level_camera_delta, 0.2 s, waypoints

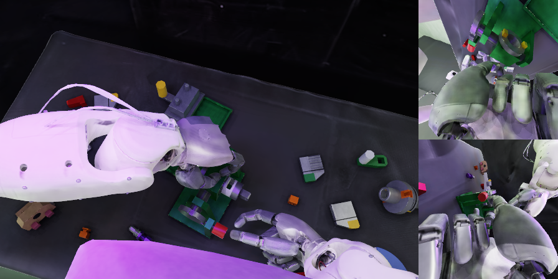R 54 687 105, -97 25 5, -25 -86 -44, 38, tips -46 -71 200, -44 -116 201, -21 -75 99, -2 -79 93, 15 -87 82. L 25 635 197, 18 98 -13, 70 -3 71, 0, tips -37 93 188, -38 98 190, -20 75 102, 0 77 95, 19 83 84. Camera 796, 0 92 40, 100 0 0

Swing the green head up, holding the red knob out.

R494503499500500500499i500500500 L506506497502503502500t500500500i500500500
